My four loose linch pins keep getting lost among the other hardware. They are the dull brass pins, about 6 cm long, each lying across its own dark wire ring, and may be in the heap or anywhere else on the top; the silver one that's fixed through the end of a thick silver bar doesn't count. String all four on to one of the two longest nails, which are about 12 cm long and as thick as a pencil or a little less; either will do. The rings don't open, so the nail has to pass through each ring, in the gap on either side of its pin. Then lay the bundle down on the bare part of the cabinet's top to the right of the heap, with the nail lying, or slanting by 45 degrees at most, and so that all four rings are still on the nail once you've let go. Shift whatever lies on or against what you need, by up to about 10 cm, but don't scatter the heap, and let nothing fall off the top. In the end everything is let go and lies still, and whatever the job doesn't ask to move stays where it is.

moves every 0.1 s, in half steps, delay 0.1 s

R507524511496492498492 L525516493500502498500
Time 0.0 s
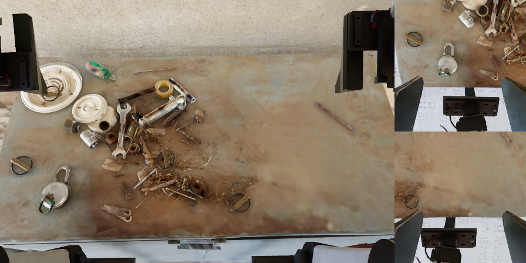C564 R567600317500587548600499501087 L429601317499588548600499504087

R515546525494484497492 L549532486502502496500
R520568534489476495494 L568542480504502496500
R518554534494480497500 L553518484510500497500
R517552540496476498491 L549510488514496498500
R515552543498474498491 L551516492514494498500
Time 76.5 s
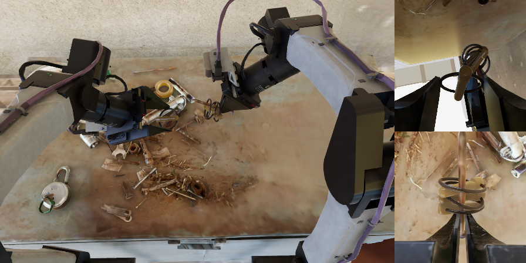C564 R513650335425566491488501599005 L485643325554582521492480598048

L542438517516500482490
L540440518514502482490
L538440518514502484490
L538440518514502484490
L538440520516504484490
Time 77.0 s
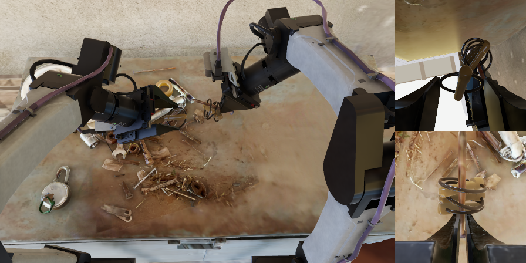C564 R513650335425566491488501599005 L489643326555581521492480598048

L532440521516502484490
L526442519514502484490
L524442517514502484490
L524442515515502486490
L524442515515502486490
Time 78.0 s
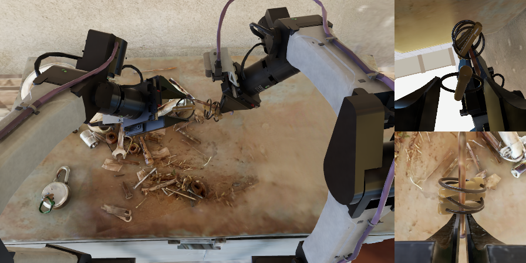C564 R513650335425566491488501599005 L494638328560576524492476597048

L500484500
L498492500
hold
hold
hold
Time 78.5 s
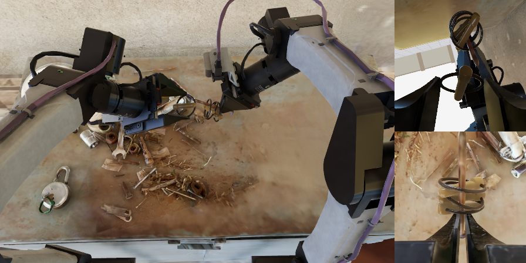C564 R513650335425566491488501599005 L494635328561575526491474596048

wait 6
L500512514496500502490
L501522528492500503490
L501522526492498503490
L500530516490498503490
L496528502492500503490
L496524502492500503490
L504532504490502503490
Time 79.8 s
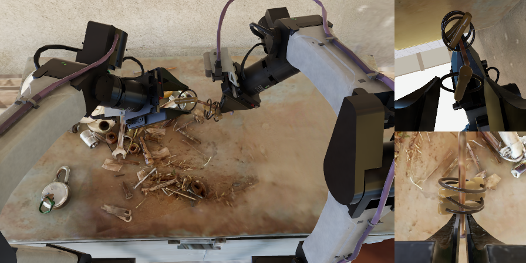C564 R513650335425566491488501599005 L495634331561575526491474596048

L515542504486504504490
L515536504488504503490
L510522501492504503490
L514520502494504503490
L521524504492506503490
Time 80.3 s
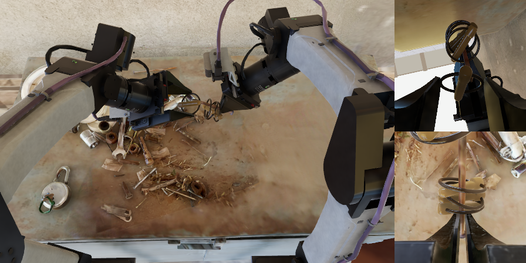C564 R513650335425566491488501599005 L497638332561576522493478597048

L524534501490506503490
L516530502492504503490
L512526503492504503490
L513522505494504503490
L515524504494504503490
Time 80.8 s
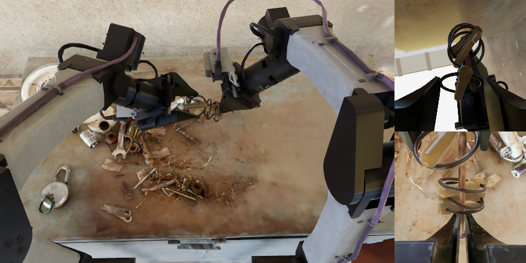C564 R513650335425566491488501599005 L500641332561577518496480598048

L516528500492504503490
L514528502492504503490
L513524505494504503490
L508520503494502503490
L504516502
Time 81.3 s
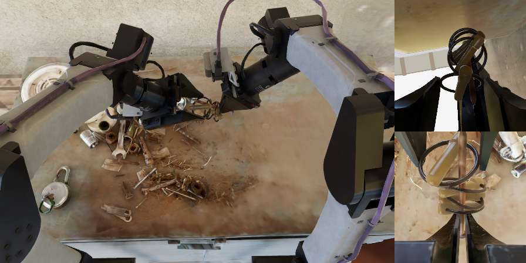C564 R513650335425566491488501599005 L502643332561578515499482598048

L504514500
L502516500
L502516500
L502514500
L500510500
hold
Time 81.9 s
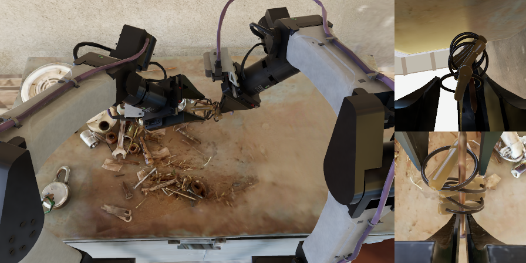C564 R513650335425566491488501599005 L503645332560579513500484599048

hold
hold
L498502500500500500525
L498502500500500500525
L500502500500500500520
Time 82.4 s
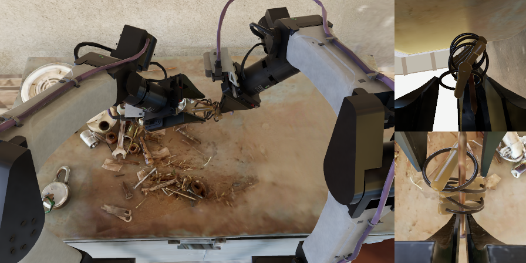C564 R513650335425566491488501599005 L503645332560579513500484599061

hold
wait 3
L475482497
L453462493
L438446489
L425436478502498500500
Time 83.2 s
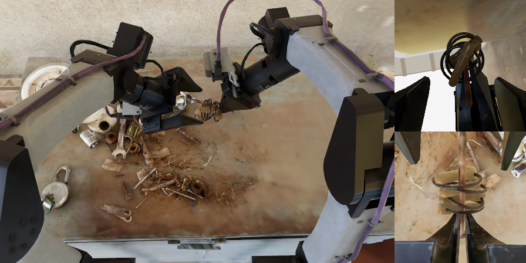C564 R513650335425566491488501599005 L500644334560579514498483599072

L426428464504496498500
L429426456506494495500
L426432452508490495500
L424444450509486495500
L426458446508484495500
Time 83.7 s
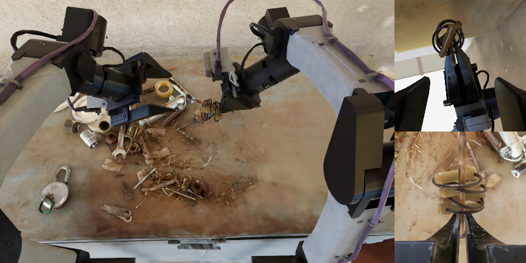C564 R513650335425566491488501599005 L485632334558577525489476597072

R530504495501502494495 L452478451502490496500
R559508491501504488495 L479492460
R577510487500506484495 L498502468494504497500
R597510483500506478495 L503506470494504497500
R600508477501504476495 L505506469494506497500
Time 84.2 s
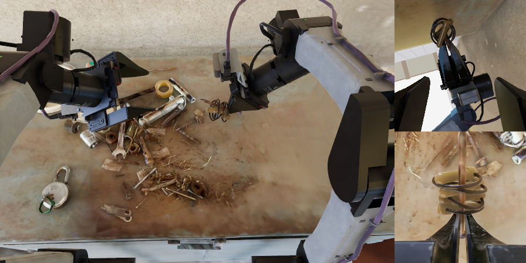C564 R520651336426567493492502600005 L476627332556576533482472594072

R596504473501502474495 L505504469494504497500
R597502469501502474495 L503502473496504496500
R601498469501502472495 L502496482
R597496467501500474495 L501496490
R601498467501500472495
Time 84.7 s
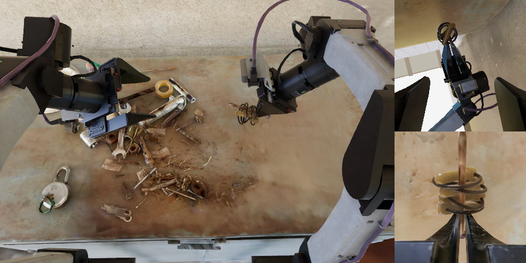C564 R537654335434575497498502600005 L477627328558576530483474595072

R600502463499500472495
R598502461497500470495
R596516461496502466495
R588526462496502462495
R579530465496504462495
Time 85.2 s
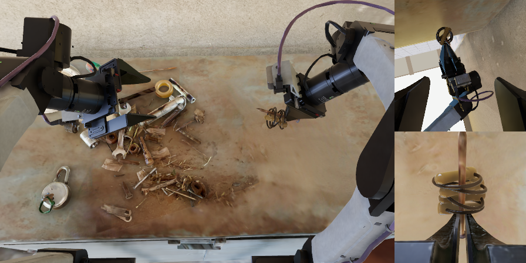C564 R554657333443582500503502600005 L477627328558576530484475595072

R566522481500502466495
R555522492504502465495
R548522497506504467495
R544522495504504467495
R540518496505506469495
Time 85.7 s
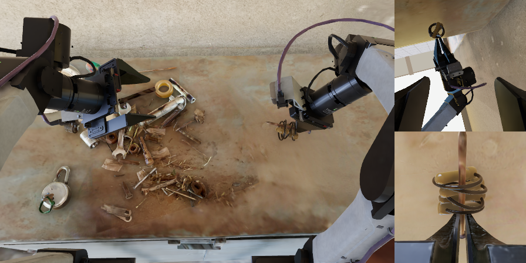C564 R561664329453588499505504600005 L477627328558576530484475595072

R538512500505506471495
R536510498505506473495
R532506500505504473495
R532508498505504473495
R532510498503504473495
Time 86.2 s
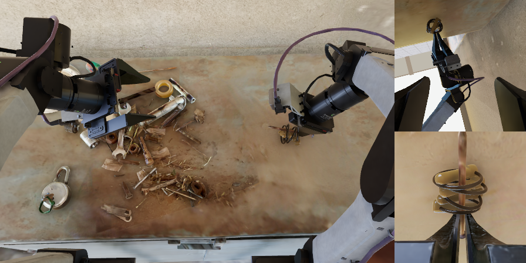C564 R563668329460591501508503600005 L477627328558576530484475595072

R530506497502502478495
R528502497502502480495
R526500495502500480495
R526500495502500480495
R526500495500500480495
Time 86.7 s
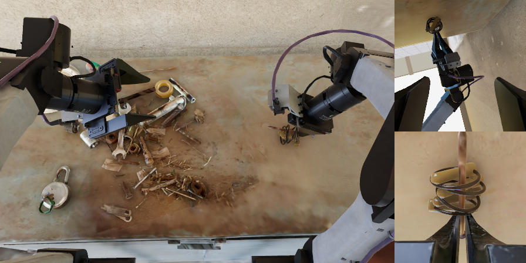C564 R564669329461592502510501600005 L477627328558576530484475595072

R526500495500500480495
R524500495500500482495
R522502496498500486495
R516502496499500490495
R510502497499500494495
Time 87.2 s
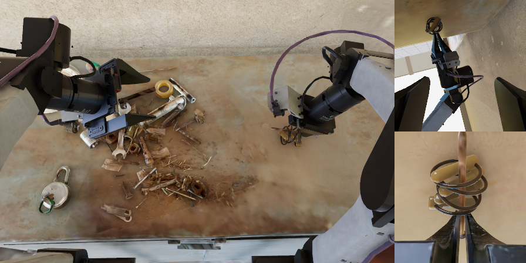C564 R566668329468595503510500600005 L477627328558576530484475595072

R506502497
hold
hold
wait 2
R498500498498500502515
R498500498498500502515
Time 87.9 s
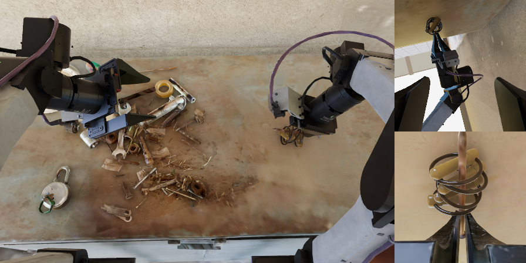C564 R567668329470595503510500600006 L477627328558576530484475595072

R498500498498500502513
hold
hold
hold
R500488498
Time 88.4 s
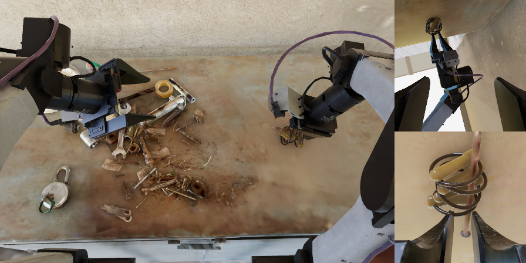C564 R567668329470595503510500600019 L477627328558576530484475595072

R502476498
R502456500500500504500
R500438500501500508500
R498414500502500520500
R494394497503500530500
R487382493502498540500
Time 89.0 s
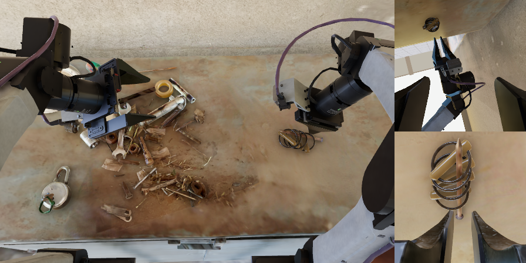C564 R568660330467594504511499599019 L477627328558576530484475595072

R478380486501496546500
R474414481498494538500
R473456477493494527500
R473490475490494519500
R480496484491496513500
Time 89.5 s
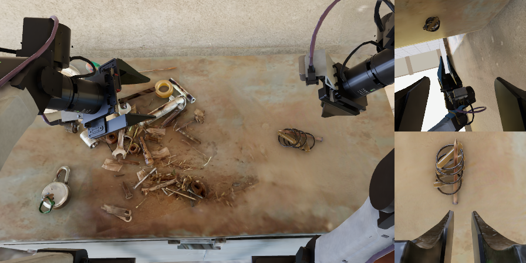C564 R568643331452588508511497599019 L477627328558576530484475595072

R487498491495498511500
R489500495495498509500
R492500499497498506500
hold
R498504502
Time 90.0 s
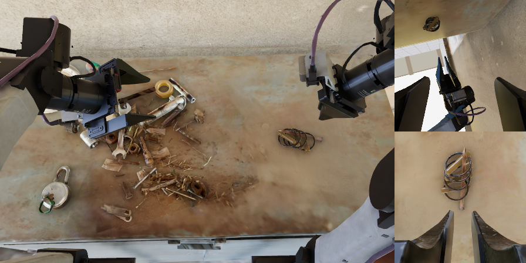C564 R566643329449586505509499600019 L477627328558576530484475595072

R500506500
R502504500
hold
hold
hold
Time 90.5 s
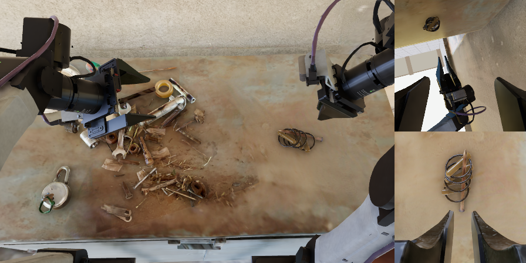C564 R566643329448585504509500600019 L477627328558576530484475595072

hold
hold
hold
hold
hold
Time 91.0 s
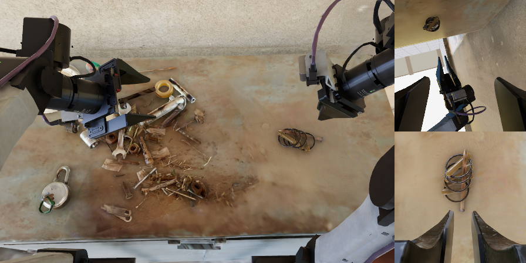C564 R566643329448585504509500600019 L477627328558576530484475595072

hold
hold
hold
hold
hold
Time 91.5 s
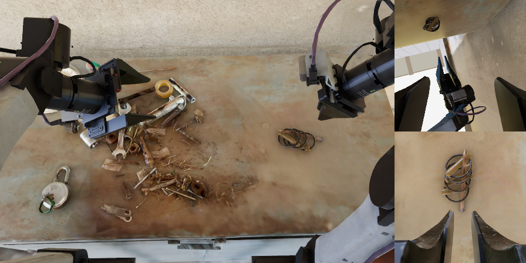C564 R566643329448585504509500600019 L477627328558576530484475595072

done
